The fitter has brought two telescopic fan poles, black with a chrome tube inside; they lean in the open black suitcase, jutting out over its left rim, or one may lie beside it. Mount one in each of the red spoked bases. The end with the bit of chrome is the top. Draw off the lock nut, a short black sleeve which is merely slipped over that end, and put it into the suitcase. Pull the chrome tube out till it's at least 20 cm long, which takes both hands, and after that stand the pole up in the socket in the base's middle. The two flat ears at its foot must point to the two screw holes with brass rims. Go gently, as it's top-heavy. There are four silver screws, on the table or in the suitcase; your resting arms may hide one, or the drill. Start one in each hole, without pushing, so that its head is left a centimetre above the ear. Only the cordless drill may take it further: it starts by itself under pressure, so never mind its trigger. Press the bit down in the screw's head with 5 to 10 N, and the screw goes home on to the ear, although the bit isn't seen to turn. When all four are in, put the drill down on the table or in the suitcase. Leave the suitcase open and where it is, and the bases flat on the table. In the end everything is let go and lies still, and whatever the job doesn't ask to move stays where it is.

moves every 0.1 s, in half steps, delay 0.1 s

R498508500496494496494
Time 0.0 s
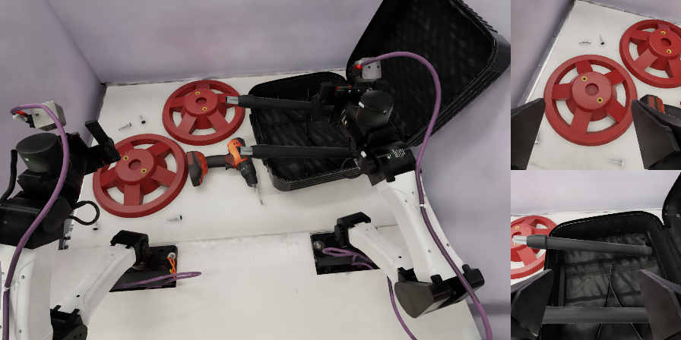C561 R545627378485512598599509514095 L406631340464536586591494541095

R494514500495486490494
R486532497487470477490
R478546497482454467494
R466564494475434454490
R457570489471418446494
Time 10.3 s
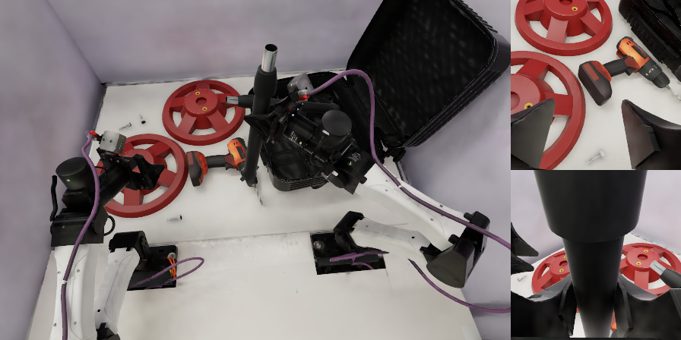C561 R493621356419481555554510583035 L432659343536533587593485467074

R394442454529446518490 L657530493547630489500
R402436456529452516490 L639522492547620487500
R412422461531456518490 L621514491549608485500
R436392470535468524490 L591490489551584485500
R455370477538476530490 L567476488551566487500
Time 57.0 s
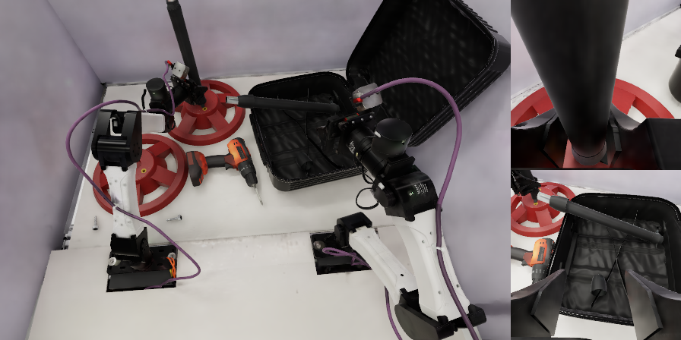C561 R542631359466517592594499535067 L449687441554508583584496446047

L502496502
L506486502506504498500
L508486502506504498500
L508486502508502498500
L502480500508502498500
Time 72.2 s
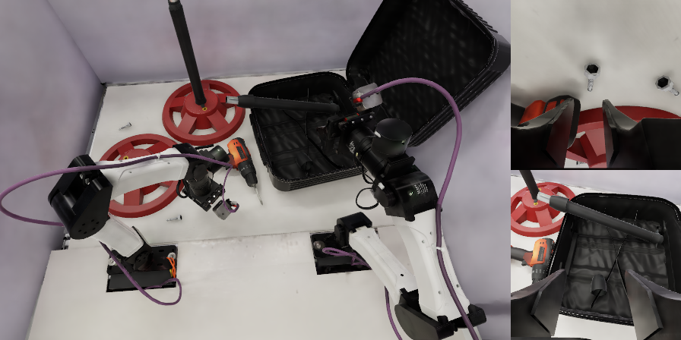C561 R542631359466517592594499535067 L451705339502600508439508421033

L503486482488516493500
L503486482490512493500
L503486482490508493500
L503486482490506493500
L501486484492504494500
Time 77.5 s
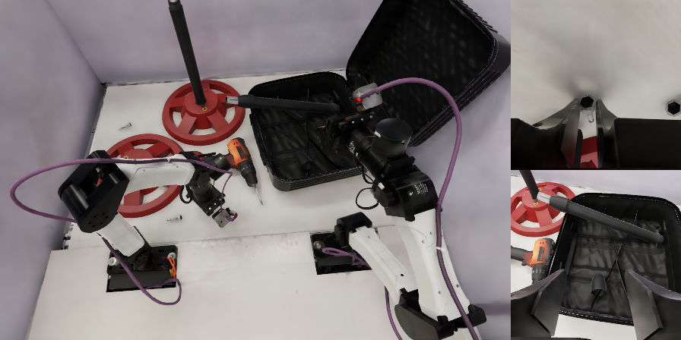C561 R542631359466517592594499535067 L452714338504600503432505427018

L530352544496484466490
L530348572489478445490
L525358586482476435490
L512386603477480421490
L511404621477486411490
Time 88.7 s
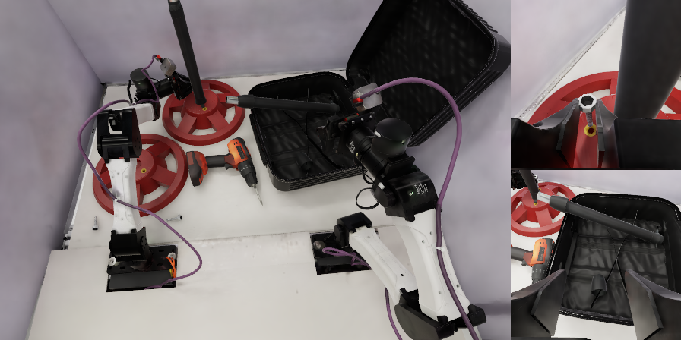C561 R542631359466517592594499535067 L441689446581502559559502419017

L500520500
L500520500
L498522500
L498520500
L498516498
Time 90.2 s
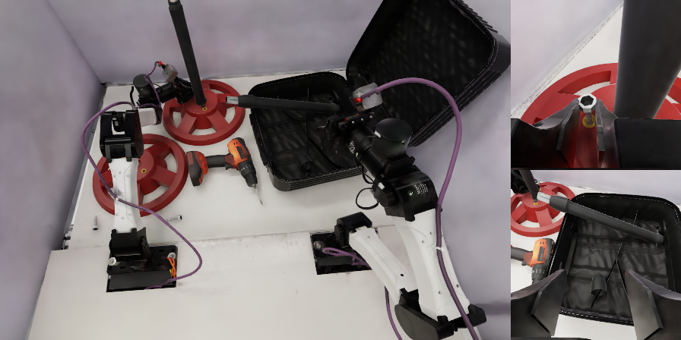C561 R542631359466517592594499535067 L441694446581502558558503419017

L500518498
L500518498
L500518498
L498518498494498500490
L498516498494498500490
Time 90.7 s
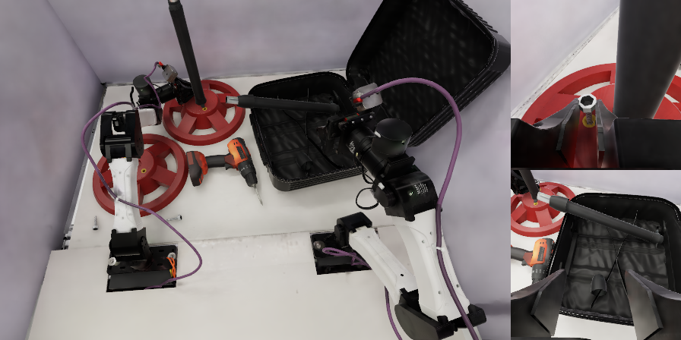C561 R542631359466517592594499535067 L441694446582501558558504418017

L498516498492498500490
L500514498492498500490
L500504500
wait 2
L500500498496500500514
L502500498498500500508
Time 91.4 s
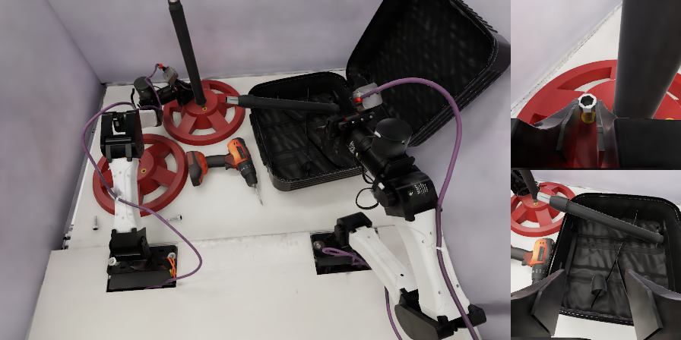C561 R542631359466517592594499535067 L441696446581502559559503419018

L500500498498500500508
L500494500
L500494498
L500494498
L502494500
L500490500
L500484502
L496470508
L493456516
L479444519500500506504
L469430522499498512500
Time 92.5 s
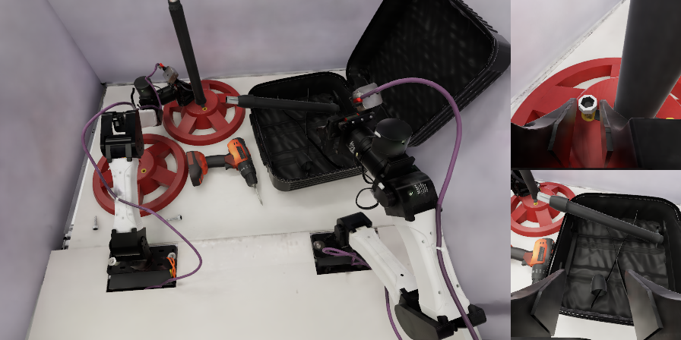C561 R542631359466517592594499535067 L441697446581504559559499419026

L437434508496496532505
L408436493491492548500
L374454467484490569500
L347468451479486585500
L340488431472488597500
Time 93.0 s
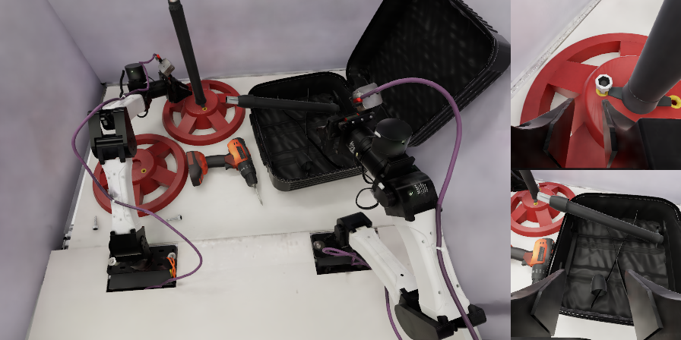C561 R542631359466517592594499535067 L430695446575528560562500422031

L345512411464490604500
L346522397458492610505
L348520393458492610505
L342508399462490610500
L337494410466490608500
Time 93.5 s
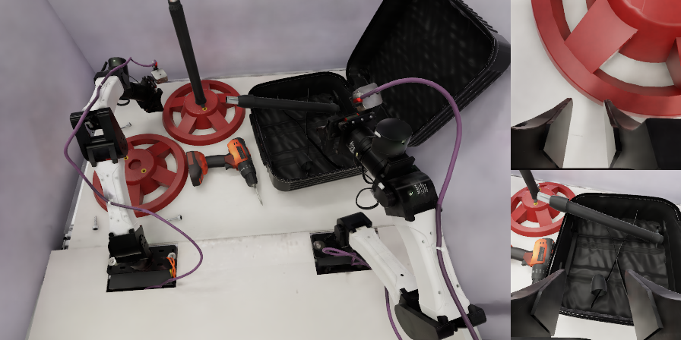C561 R542631359466517592594499535067 L405704431540579547562515423035

L342480427474488603500
L351478437479488593500
L380476455488490575500
L403466476497492560500
L434452502506496538500
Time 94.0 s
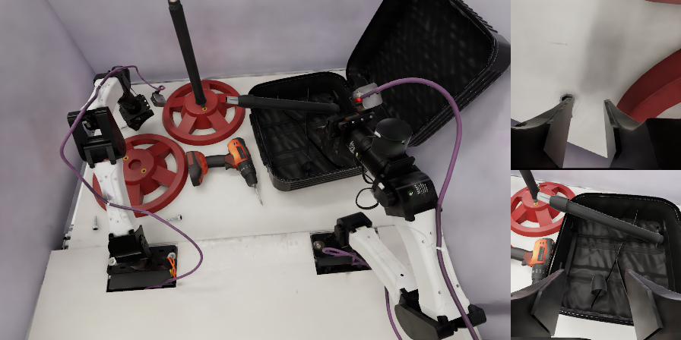C561 R542631359466517592594499535067 L384711415492597524553525419035

L455442521517496525500
L472438530521498515500
L480440533522498509500
L484440533522500507500
L486442533522500505500
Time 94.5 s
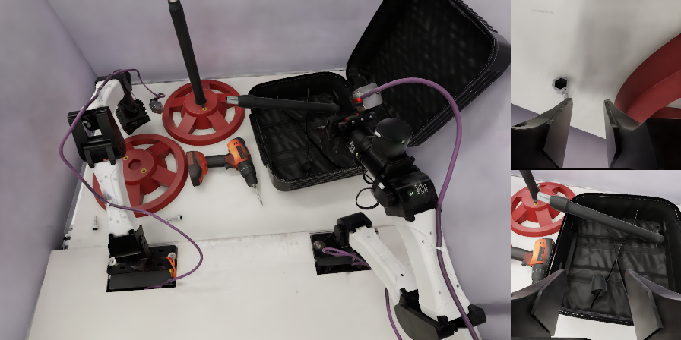C561 R542631359466517592594499535067 L379712412480596520551527418035

L488444533522500505500
L490456529518498505500
L493474522512498503500
L497494514
L500508504
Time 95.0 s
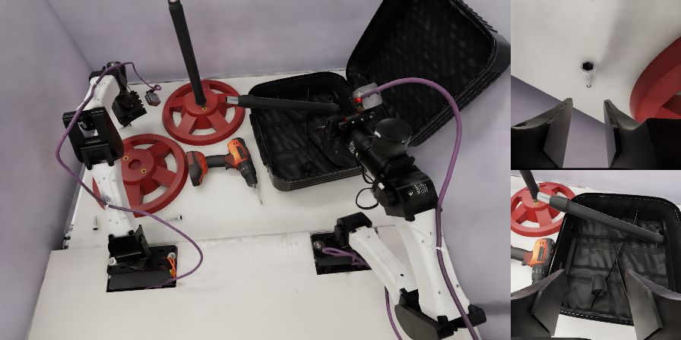C561 R542631359466517592594499535067 L377704416478593529550537421035

L502512498
L502512498
L502512498
L502512498
L502514496
L502514496
L502514496
L502514496
L502514496
L502512496
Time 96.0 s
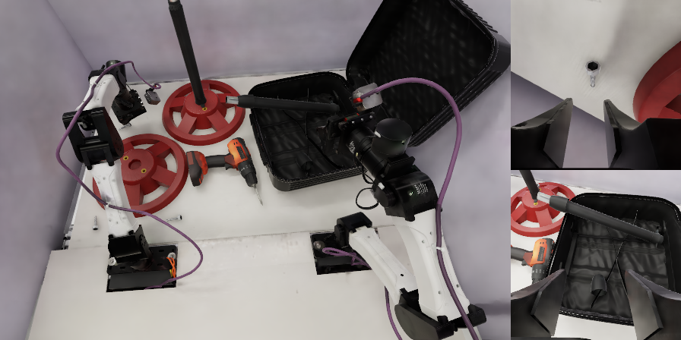C561 R542631359466517592594499535067 L377703417477593530550538422035

L502510496
L502506496
hold
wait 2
L500506500500502500496
L500510500
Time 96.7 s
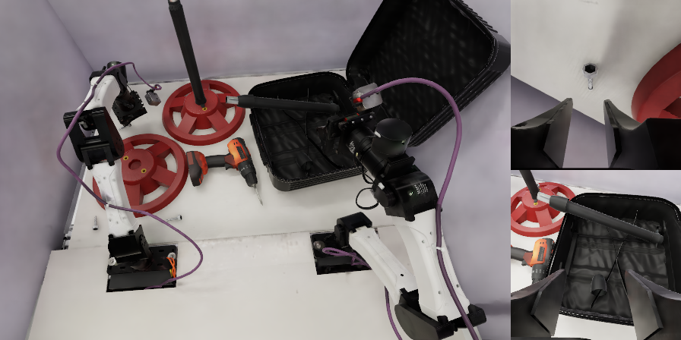C561 R542631359466517592594499535067 L377705417478593529550537422035

L500520504498502500494
L500530508
L497540512
L495542516
L495532518502504500500
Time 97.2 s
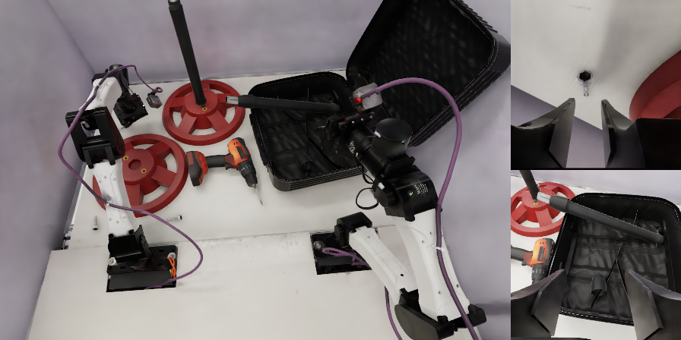C561 R542631359466517592594499535067 L377709417478594527550535421030

L495516518506504502500
L495510518506504502500
L493510516506504500500
L495518512
L495520510
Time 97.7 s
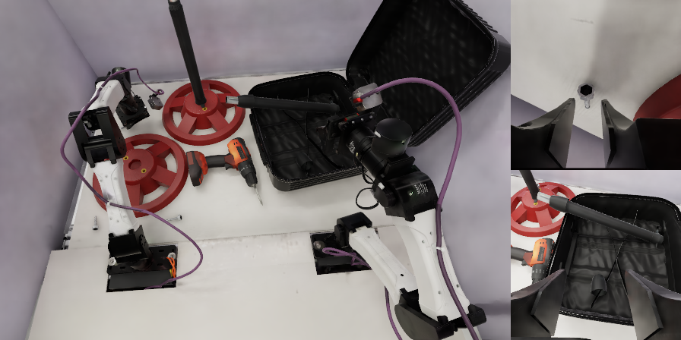C561 R542631359466517592594499535067 L377712418478593528550536421030

L496524508
L496522508
L496516508
L496512506
L498508506
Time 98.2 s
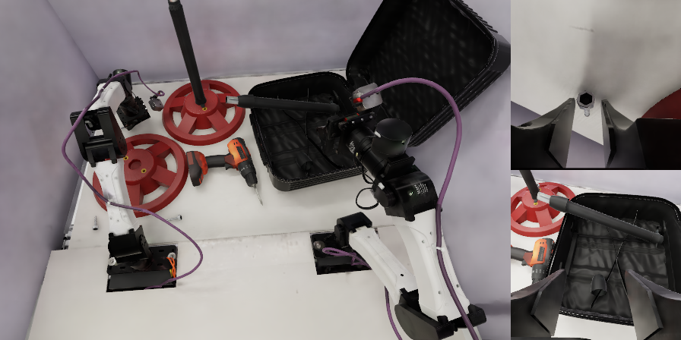C561 R542631359466517592594499535067 L377715419478593528550536421030

L498508506
L498508506
L498508506
L498508506
L498508506
L498508506500504500470
L498508504500502500470
L498506502500502500481
L498506500500502500483
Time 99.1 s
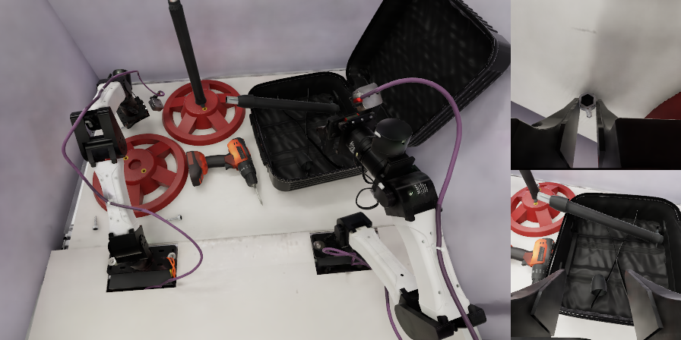C561 R542631359466517592594499535067 L376715420478593529549536421018

L500506500500502500483
L500506498498500500483
L504496492
L507486488
L513466489498498496490
L521446487500498494490
L544424497509494484490
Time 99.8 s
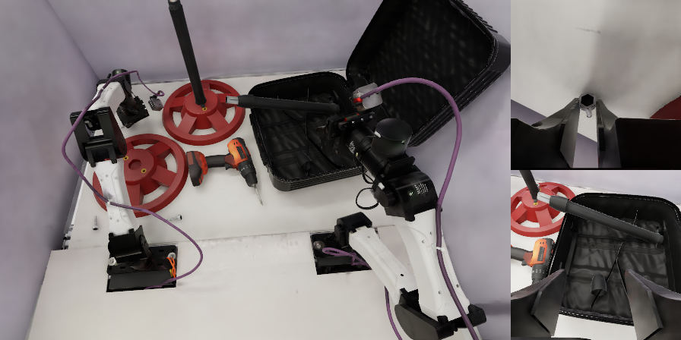C561 R542631359466517592594499535067 L376715420477593530549537421018

L566404510519490475490
L591390523542482464490
L612378538561480455490
L622374535583480457490
L620372543602480460490
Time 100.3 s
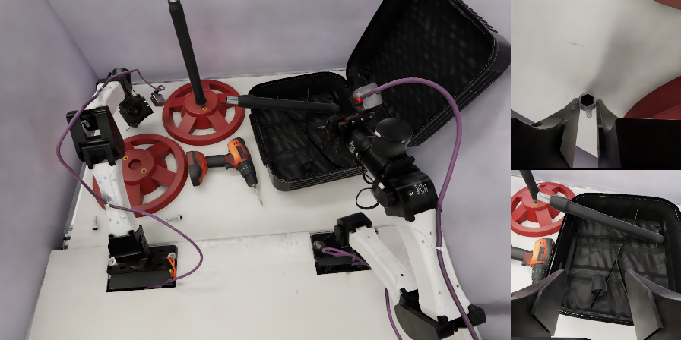C561 R542631359466517592594499535067 L386711418490593536559535428018

L616376541614480462490
L611372550622478465490
L621360555618476461490
L631348552613474454490
L648344541595472443490
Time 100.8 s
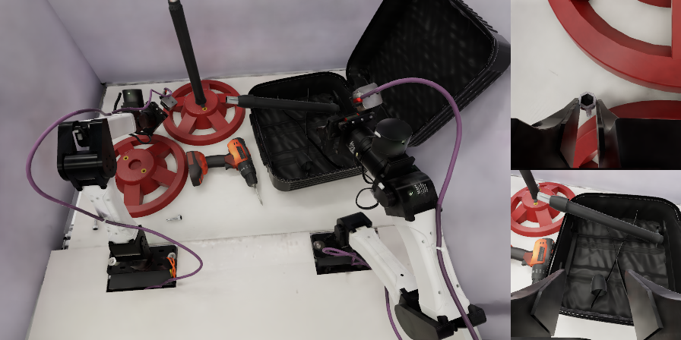C561 R542631359466517592594499535067 L404708414498572570573549452018

L652340533582470437490
L652350533566468426490
L651370529555468419490
L634392532547468417490
L618410535543468418490
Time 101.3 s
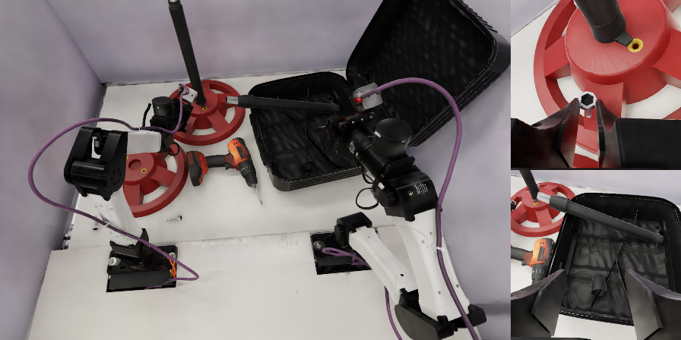C561 R542631359466517592594499535067 L438696416508541591592532477018

L584434537536472432490
L558446539531474444490
L528434536528480460490
L514416533530484470490
L510412529527488478490
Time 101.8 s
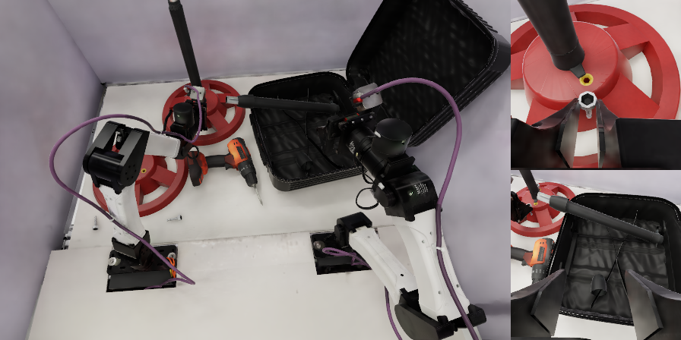C561 R542631359466517592594499535067 L452697419508532594599508489018

L509418525527492484490
L509424523523492485490
L509424523523492487490
L507432520521494489490
L503446514516496493490
